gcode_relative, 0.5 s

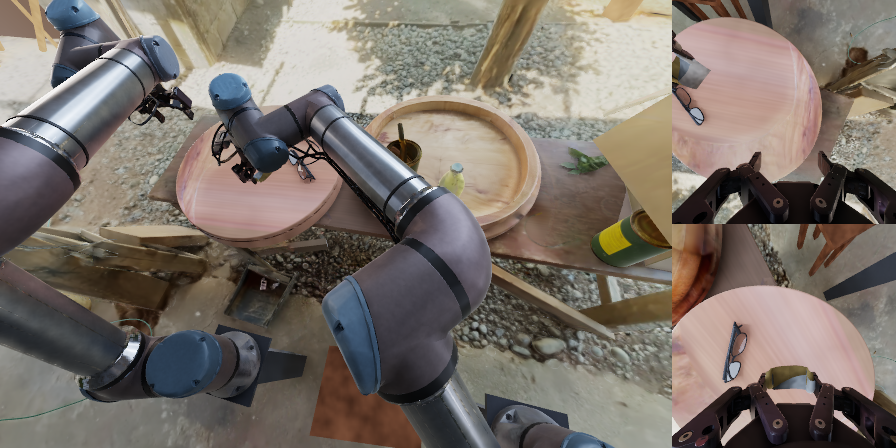R 506 398 163, 11 20 -97, -87 48 0, 69. L 594 670 264, 20 5 -98, -24 97 0, 87. Camera 78 0 764, 43 20 -88, 23 -97 -11

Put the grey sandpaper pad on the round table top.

T1 G91 G1 X-15.8 Y-27.4 Z-52.1 A-0.1 B0.1 C0.1 S28.7
T2 G91 G1 X0.0 Y0.0 Z0.0 A0.0 B0.0 C0.0 S87.4
